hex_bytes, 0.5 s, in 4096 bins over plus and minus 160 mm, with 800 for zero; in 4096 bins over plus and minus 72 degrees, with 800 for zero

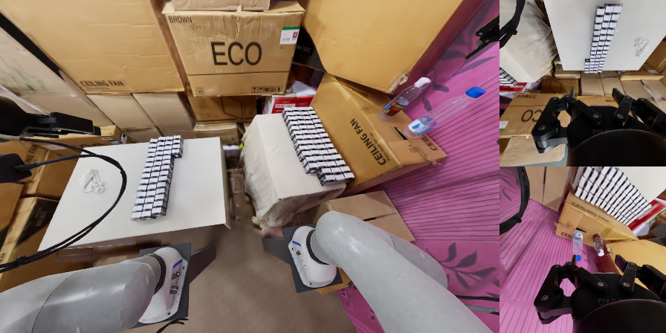R 534 134 327, 40 86 33, -63 -1 78, 88. L -393 297 224, -5 87 49, -99 1 -12, 87. Camera 904, 7 89 45, 100 -7 0

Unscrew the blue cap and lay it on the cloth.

5B870798585290B8EC5BB80080080080080080000E
